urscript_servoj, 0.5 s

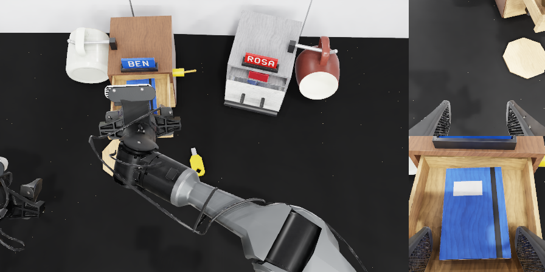R joints 58 130 -115 -45 57 72, 405 101 129, 73 7 -68, 7 -100 -3, 70. L joints 8 50 -41 -19 47 30, 248 292 184, 64 -13 -76, -22 -98 -1, 49. Camera 22 -14 884, 40 -1 -92, -2 -100 0
servoj([1.0040, 2.2654, -2.0065, -0.7908, 0.9961, 1.2628]) # right
rq_move(75) # right
servoj([0.1483, 0.8670, -0.7223, -0.3265, 0.8282, 0.5286]) # left
rq_move(130) # left

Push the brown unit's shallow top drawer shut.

servoj([1.0616, 2.1454, -1.8736, -0.8082, 1.0173, 1.3045]) # right
rq_move(89) # right
rq_move(133) # left
